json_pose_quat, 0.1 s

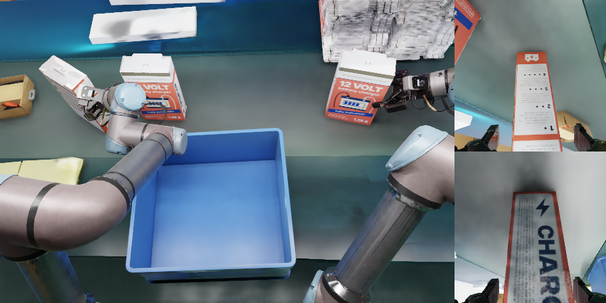R 744 -401 132, 20 83 -52, -97 24 0, 87. L 691 516 191, 42 64 -64, -84 55 1, 87. Camera -7 -14 1160, 46 8 -88, 3 -100 -8
{"right": {"position": [0.744, -0.401, 0.132], "rotation": [0.383, -0.538, 0.688, 0.302], "gripper": 0.087}, "left": {"position": [0.691, 0.516, 0.191], "rotation": [0.370, -0.428, 0.798, 0.205], "gripper": 0.087}}

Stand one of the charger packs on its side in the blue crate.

{"right": {"position": [0.745, -0.395, 0.130], "rotation": [0.386, -0.536, 0.688, 0.301]}, "left": {"position": [0.691, 0.516, 0.192], "rotation": [0.371, -0.429, 0.798, 0.205]}}
